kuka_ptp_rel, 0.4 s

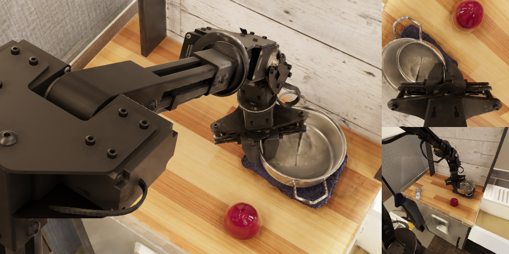R joints -1 17 22 -6 46 -35, 325 -30 42, 8 -10 -99, -59 80 -13, 6. Camera 9 -140 599, 45 29 -85, 53 -85 0

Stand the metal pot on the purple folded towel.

PTP_REL {A1 0.04, A2 -0.08, A3 0.11, A4 -0.01, A5 -0.03, A6 0.05}
GRIP(0.0)
